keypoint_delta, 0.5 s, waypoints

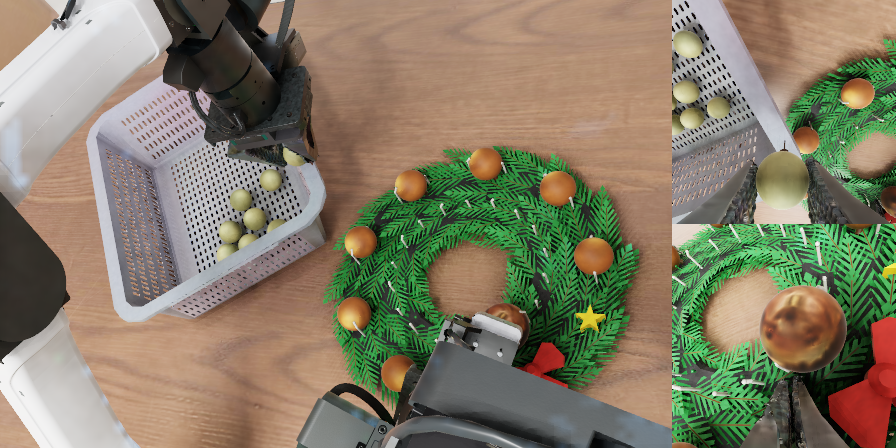R -133 669 245, 18 63 75, 86 28 -44, 0. L -278 547 456, 1 100 3, 100 -1 -10, 27. Camera 699, -33 79 52, 92 39 0

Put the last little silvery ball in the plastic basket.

R503508497497512490497511490 L386545572496501504507501489
